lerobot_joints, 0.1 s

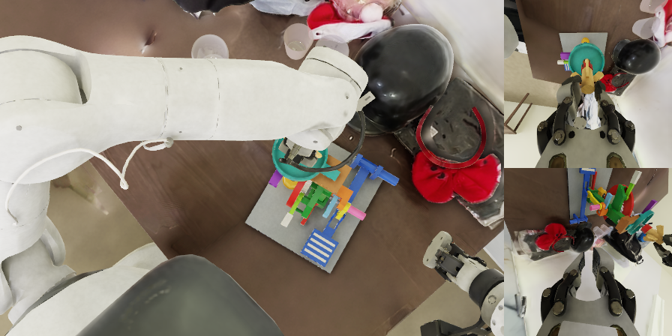R joints 64 -46 -70 -101 -117 13 -45, 436 -186 302, 13 61 -78, -37 76 53, 13. L joints -67 -84 55 -91 134 33 57, 406 78 355, 3 1 -100, 97 24 3, 22. Camera 203 -3 1264, 13 12 -98, 69 -72 0
{"right_j1.pos": 64.3, "right_j2.pos": -46.1, "right_j3.pos": -70.2, "right_j4.pos": -100.7, "right_j5.pos": -117.2, "right_j6.pos": 12.8, "right_j7.pos": -44.6, "right_grip.pos": 11, "left_j1.pos": -66.8, "left_j2.pos": -84.0, "left_j3.pos": 54.5, "left_j4.pos": -91.4, "left_j5.pos": 133.9, "left_j6.pos": 33.3, "left_j7.pos": 56.8, "left_grip.pos": 18}

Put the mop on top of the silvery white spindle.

{"right_j1.pos": 64.3, "right_j2.pos": -46.1, "right_j3.pos": -70.2, "right_j4.pos": -100.7, "right_j5.pos": -117.2, "right_j6.pos": 12.8, "right_j7.pos": -44.6, "right_grip.pos": 11, "left_j1.pos": -66.7, "left_j2.pos": -84.1, "left_j3.pos": 54.6, "left_j4.pos": -91.6, "left_j5.pos": 134.0, "left_j6.pos": 33.2, "left_j7.pos": 56.7, "left_grip.pos": 0}
